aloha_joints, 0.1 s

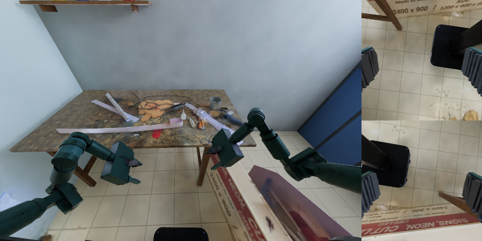R joints -57 69 71 -108 58 110 -42, 395 -155 205, -3 43 -90, 99 15 4, 80. L joints 52 77 -58 -124 -51 116 1, 325 209 205, 7 -41 -91, -99 -15 0, 80. Torso joints 213. Base. Camera 55 1 775, 75 1 -66, 1 -100 0
[0.906, 1.350, -1.006, -2.172, -0.898, 2.029, 0.026, 1.00, -0.991, 1.201, 1.242, -1.882, 1.006, 1.919, -0.738, 1.00, 0.213, 0.000, 0.000, 0.000]

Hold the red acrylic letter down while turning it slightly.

[0.906, 1.350, -1.006, -2.172, -0.898, 2.029, 0.026, 1.00, -0.991, 1.201, 1.241, -1.882, 1.006, 1.919, -0.738, 1.00, 0.213, 0.010, 0.003, 0.000]
